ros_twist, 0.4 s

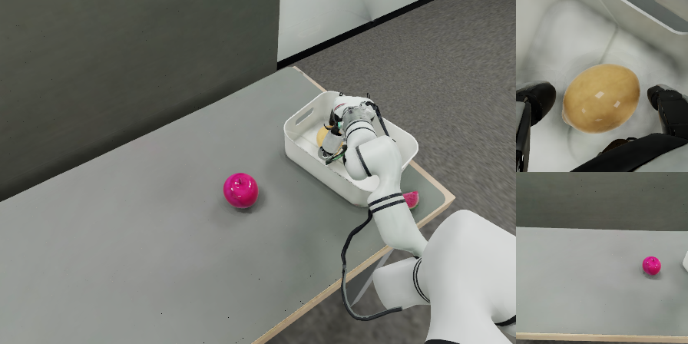R 338 -376 43, 23 2 -97, 33 -94 6, 88, tips 22 15 157, 19 130 163, -5 69 91, -24 67 80, -42 71 77. Camera 109 243 773, 35 -47 -81, -80 -60 0

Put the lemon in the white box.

twist: {linear: {x: -0.012, y: 0.020, z: 0.212}, angular: {x: -0.01, y: 0.00, z: 0.00}}
gripper: {position: 0.094}
thumb: {thumb_x: 0.000, thumb_y: 0.000, thumb_z: 0.000}
index: {index_x: 0.000, index_y: 0.000, index_z: 0.000}
middle: {middle_x: 0.000, middle_y: 0.000, middle_z: 0.000}
ring: {ring_x: 0.000, ring_y: 0.000, ring_z: 0.000}
little: {little_x: 0.000, little_y: 0.000, little_z: 0.000}
